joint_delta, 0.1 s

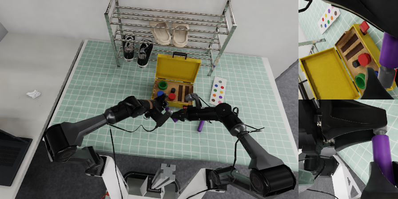R joints 19 76 -48 64 57 -39, 219 -54 211, 11 82 -56, 48 -54 -69, 21. L joints -49 79 -61 0 28 89, 260 -6 214, 47 -55 -69, -45 52 -72, 32. Camera -117 40 910, 50 3 -87, 11 -99 3

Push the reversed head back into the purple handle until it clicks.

R500500500500500500479 L520499500480504529501
